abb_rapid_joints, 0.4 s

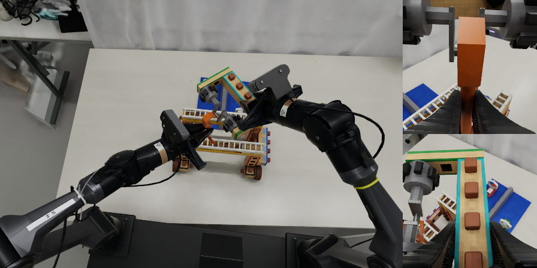R joints 37 81 -89 4 58 -4, 301 -55 386, 54 47 -70, 65 -76 -1, 31. L joints -39 64 -35 51 -14 -48, 254 42 305, 63 -74 -26, -76 -65 1, 12. Camera -38 35 950, 39 3 -92, 11 -99 2
T_ROB_R: MoveAbsJ [37.1,80.5,-89.3,4.1,58.3,-4.2], vmax, fine, tool0;
T_ROB_R: g_MoveTo 31.1;
T_ROB_L: MoveAbsJ [-39.0,64.2,-35.1,51.1,-14.1,-48.4], vmax, fine, tool0;
T_ROB_L: g_MoveTo 11.6;

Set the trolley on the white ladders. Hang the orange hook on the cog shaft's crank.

T_ROB_R: g_MoveTo 0.0;
T_ROB_L: MoveAbsJ [-39.0,65.4,-36.0,50.3,-13.5,-47.7], vmax, fine, tool0;
T_ROB_L: g_MoveTo 0.0;
